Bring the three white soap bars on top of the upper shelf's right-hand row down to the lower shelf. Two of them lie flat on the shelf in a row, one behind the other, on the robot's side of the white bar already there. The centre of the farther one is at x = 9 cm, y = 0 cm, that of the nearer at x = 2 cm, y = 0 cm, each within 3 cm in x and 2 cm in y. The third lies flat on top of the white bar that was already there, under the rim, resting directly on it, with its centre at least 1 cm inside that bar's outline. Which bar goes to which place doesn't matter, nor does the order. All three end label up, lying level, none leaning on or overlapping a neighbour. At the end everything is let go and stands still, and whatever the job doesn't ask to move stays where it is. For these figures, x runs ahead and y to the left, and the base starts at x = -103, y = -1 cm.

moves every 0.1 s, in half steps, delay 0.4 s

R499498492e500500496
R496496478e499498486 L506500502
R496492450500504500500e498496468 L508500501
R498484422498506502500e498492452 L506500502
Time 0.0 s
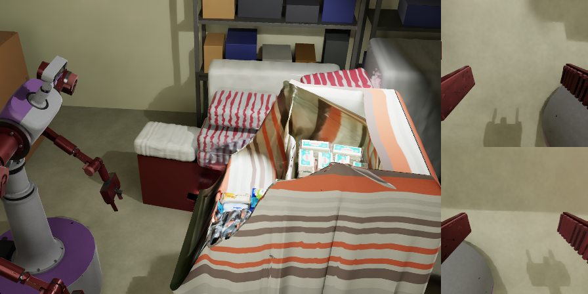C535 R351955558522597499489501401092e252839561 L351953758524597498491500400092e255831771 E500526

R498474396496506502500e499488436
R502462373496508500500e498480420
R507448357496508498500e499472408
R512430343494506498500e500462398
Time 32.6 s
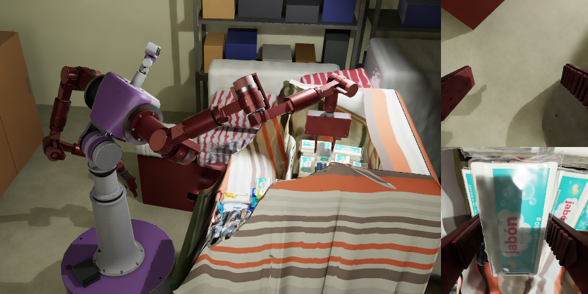C535 R595773632500600499598500482056e521696578 L365953787518597515562500421092e287831731 E457535

R370482524504496502490e454486443
R359484515502494500490e450490441
R357490507500494498490e448494441
R364500497498494498490e451500445
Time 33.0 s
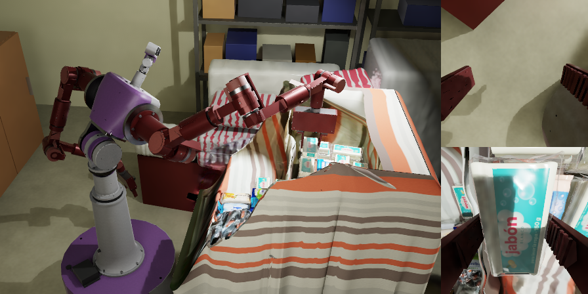C535 R576770638498600502599502484056e515694571 L365953787518597515562500421092e287831731 E457535

R377506488498494496490e455504449
R399508483498496496490e463508456
R425510485498496496490e474508468
R456508491e483504481
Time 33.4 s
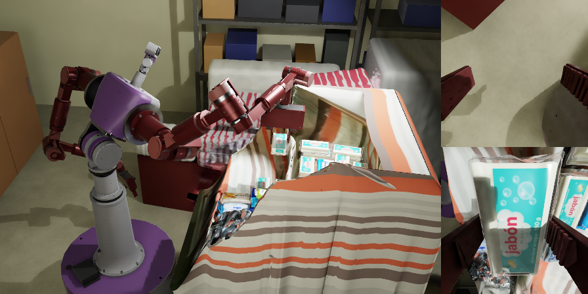C535 R545769639498600501599502487056e505692559 L365953787518597515562500421092e287831731 E457535

R484502497e494502494
hold
hold
hold
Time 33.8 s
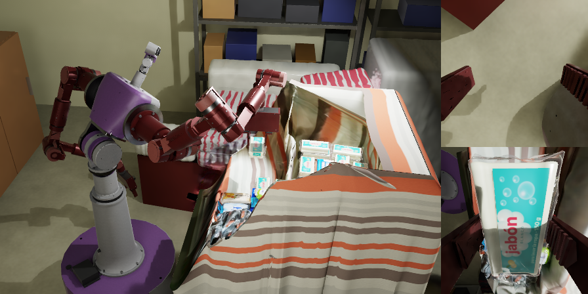C535 R528771637501600500600499490056e499693552 L365953787518597515562500421092e287831731 E457535

hold
R504520502e508500504
R507574510498502498490e521504515
R503630514496504498490e538510526
R487662511e548514531
R468662506500498502490e548518531
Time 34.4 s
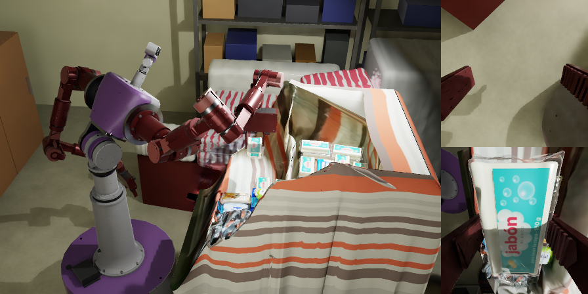C535 R528772637501600501600500490056e500694552 L365953787518597515562500421092e287831731 E457535

R456634501502496504490e541518525
R464584500e527514518
R484532499e512506507
R496504500
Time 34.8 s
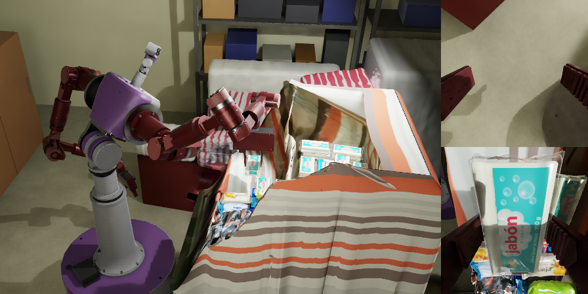C535 R526804640502600500599498488056e507696556 L365953787518597515562500421092e287831731 E457535

hold
hold
hold
R502512500
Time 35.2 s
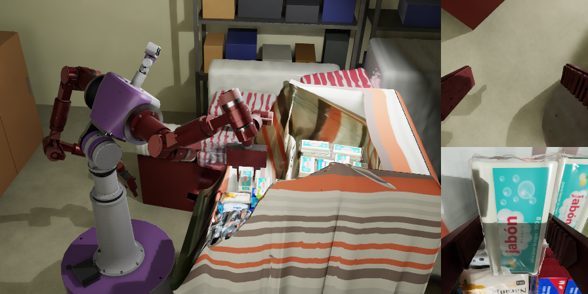C535 R521815639500600500599500489056e512698560 L365953787518597515562500421092e287831731 E457535

R504524500
R504528498
R502528498
R500516498
R506508498
R514508499
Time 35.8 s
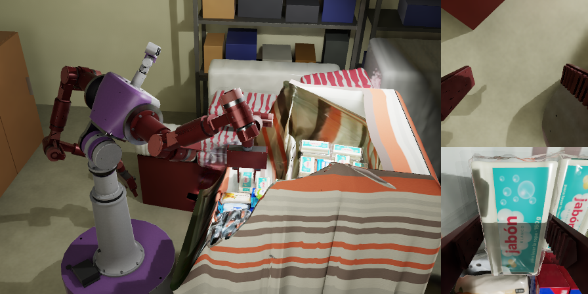C535 R522818640500600500599500490056e513698560 L365953787518597515562500421092e287831731 E457535

R514510499
R514510499
R514508497
R514508497
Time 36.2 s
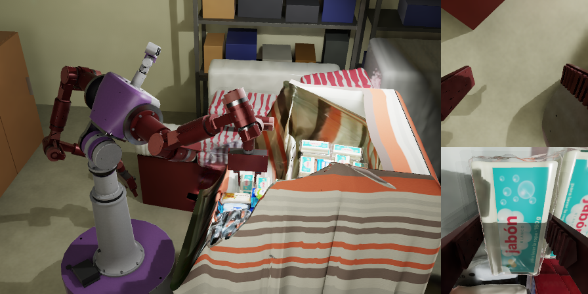C535 R523821640500600500599500489056e514699562 L365953787518597515562500421092e287831731 E457535

R508510498
R502510500
R498504500500498500514
R498500500500498500506
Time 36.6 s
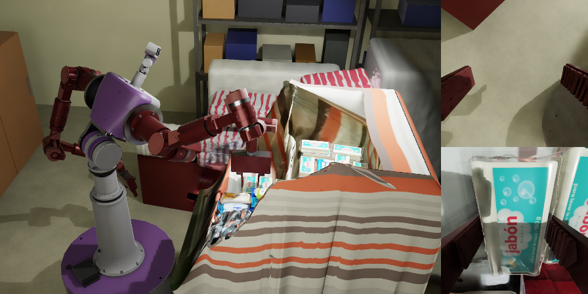C535 R526823639500600500599500490056e516700562 L365953787518597515562500421092e287831731 E457535

R500490500
R500478500
R500474500
R500474500
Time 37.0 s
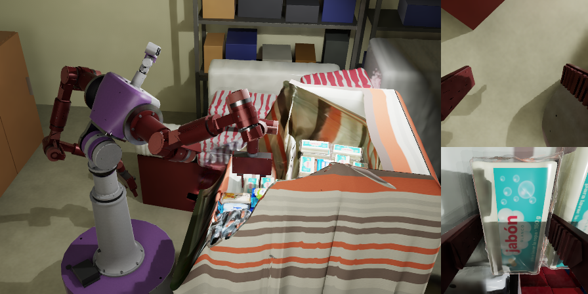C535 R527824639500600500599500490064e516700562 L365953787518597515562500421092e287831731 E457535

R498474502
R498474502
R500484500
R500492500500500500506
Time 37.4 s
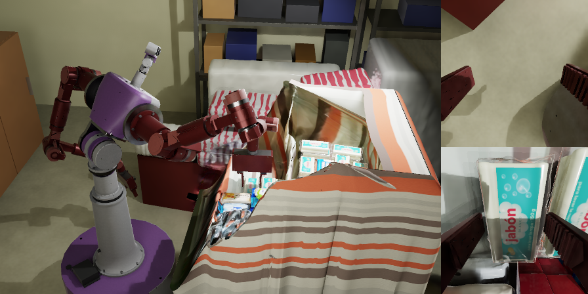C535 R527820639501600500600499490063e514700561 L365953787518597515562500421092e287831731 E457535

R500492500500500500506
R500494500
hold
hold
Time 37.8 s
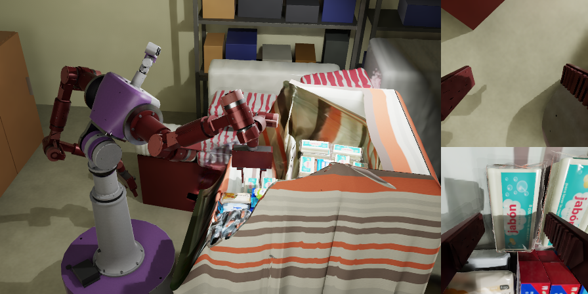C535 R526816639501600500600499490066e512699559 L365953787518597515562500421092e287831731 E457535

hold
R510482501e494496498
R530436500498504496500e481488491
R544382497497508492500e465478484
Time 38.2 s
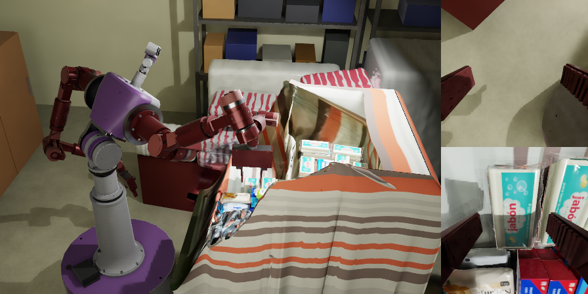C535 R526815639501600500600499490068e511698558 L365953787518597515562500421092e287831731 E457535

R542344495498508494500e451472479
R525334490502506496500e447474475
R507354486502504496500e451480477
R499406490e469488486
R498464494e486496493
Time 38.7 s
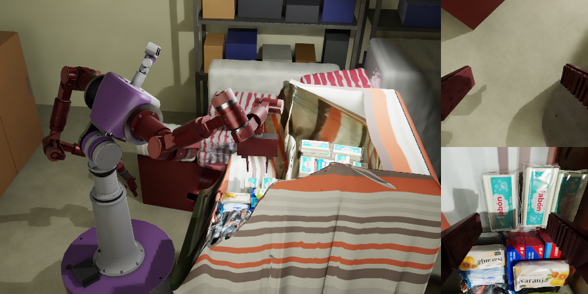C535 R534792638504600498599496486068e506695556 L365953787518597515562500421092e287831731 E457535

R500494498
hold
hold
hold
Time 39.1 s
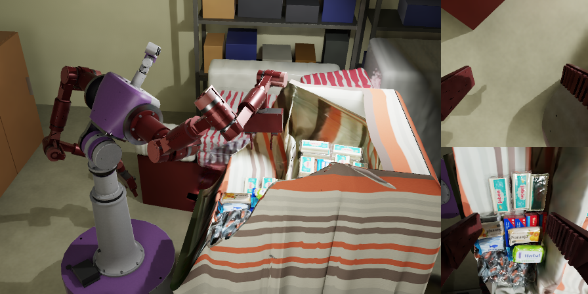C535 R535771636506600499599494484068e499692553 L365953787518597515562500421092e287831731 E457535

R508500502e502500500
R530496508502502500500e509500511
R559492514504504502500e521498521
R585492515504504502500e530496534
R607498515504506502500e539498542
R626504510504506502500e547502551
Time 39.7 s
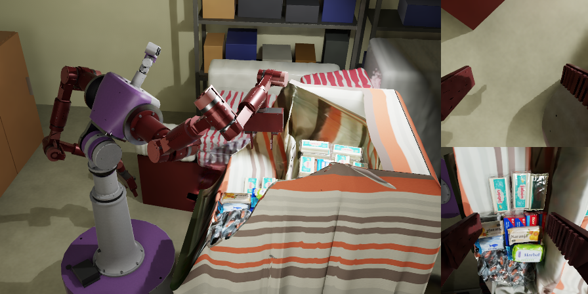C535 R537770636505600500599495483068e500692554 L365953787518597515562500421092e287831731 E457535

R638510500502506500500e551506557
R645518489500508498500e554512559
R643524481498508498500e554518561
R636528472496508498500e552522561
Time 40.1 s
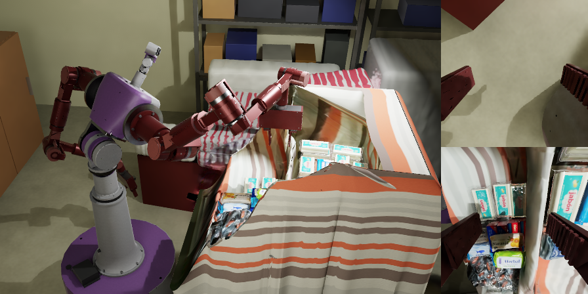C535 R560769639504600503598497480068e508692562 L365953787518597515562500421092e287831731 E457535

R624530466494506496500e549526555
R609530463494506494500e541526547
R586528463494504496500e534524538
R562520472494502498500e524520530
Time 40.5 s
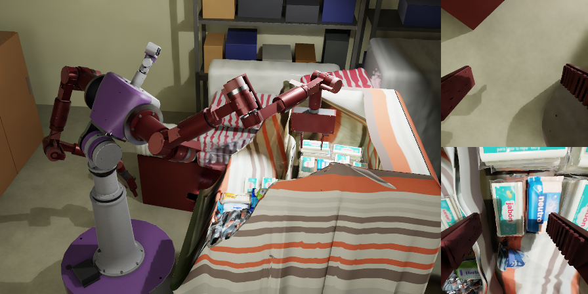C535 R591773635506600502597495475068e518695574 L365953787518597515562500421092e287831731 E457535

R535512484e515512517
R510506493e504504504
hold
hold
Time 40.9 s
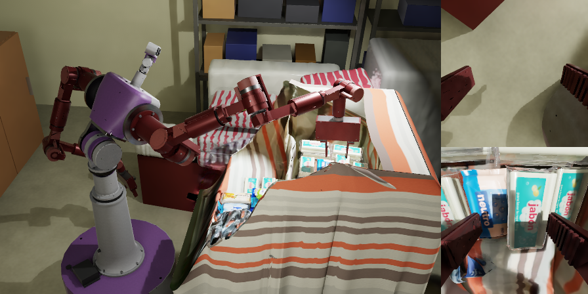C535 R611778628510600498596490473068e526699582 L365953787518597515562500421092e287831731 E457535

hold
hold
R502512498500502498500
R504524496
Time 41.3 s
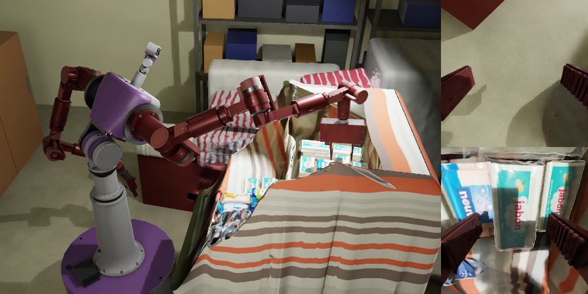C535 R613778627510599498596490473068e527701584 L365953787518597515562500421092e287831731 E457535

R502516498500502500500
R502516498
R502524498
R502528500
R502524500
R502516498
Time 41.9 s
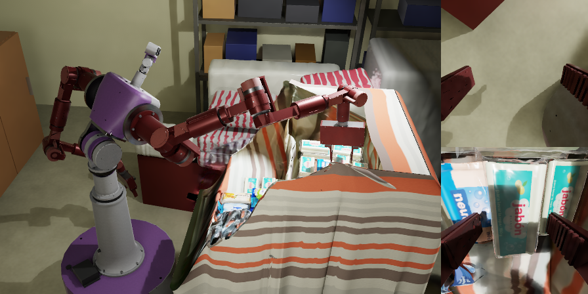C535 R613782628511599498595489472068e527702584 L365953787518597515562500421092e287831731 E457535

R502512498
R500506500500500500460
R500500500500500500460
R500500500500500500460
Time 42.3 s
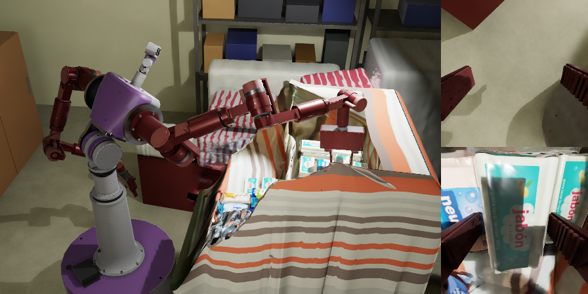C535 R614787628510599498595489472068e528703583 L365953787518597515562500421092e287831731 E457535

R500500500500500500460
R500500500500500500460
R498488500
R498476502
